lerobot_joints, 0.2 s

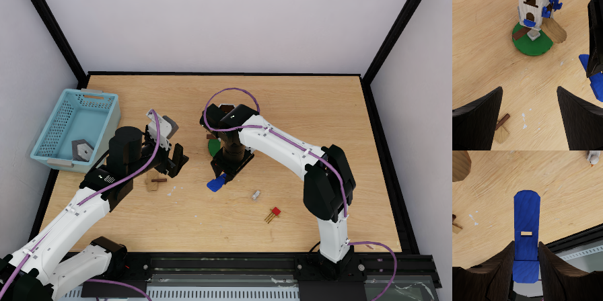R joints 47 114 100 -74 0 87, 237 -1 132, 2 3 -100, -65 -76 -3, 28. L joints -25 56 40 -9 15 4, 278 129 208, 68 -60 -42, -65 -76 3, 66. Camera -152 0 963, 50 -1 -87, 0 -100 1
{"right_j1.pos": 47.1, "right_j2.pos": 114.5, "right_j3.pos": 99.9, "right_j4.pos": -74.3, "right_j5.pos": -0.4, "right_j6.pos": 87.2, "right_grip.pos": 31, "left_j1.pos": -24.7, "left_j2.pos": 56.5, "left_j3.pos": 39.6, "left_j4.pos": -8.7, "left_j5.pos": 15.2, "left_j6.pos": 4.3, "left_grip.pos": 74}

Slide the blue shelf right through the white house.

{"right_j1.pos": 45.0, "right_j2.pos": 113.8, "right_j3.pos": 99.0, "right_j4.pos": -76.0, "right_j5.pos": 2.2, "right_j6.pos": 90.2, "right_grip.pos": 0, "left_j1.pos": -28.8, "left_j2.pos": 57.6, "left_j3.pos": 37.8, "left_j4.pos": -9.4, "left_j5.pos": 15.1, "left_j6.pos": 4.7, "left_grip.pos": 72}
